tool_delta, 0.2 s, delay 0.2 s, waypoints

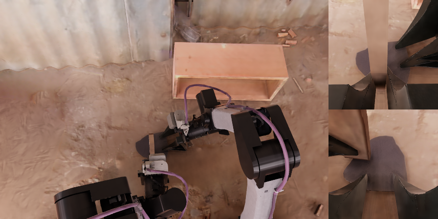R 8 844 287, -94 29 -20, -21 -1 98, 40. L -27 823 236, -9 14 99, 100 2 9, 13. Camera 864, 1 90 43, 100 -1 0

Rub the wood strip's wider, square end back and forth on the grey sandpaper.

R471493496500489506499 L494501502499500498487
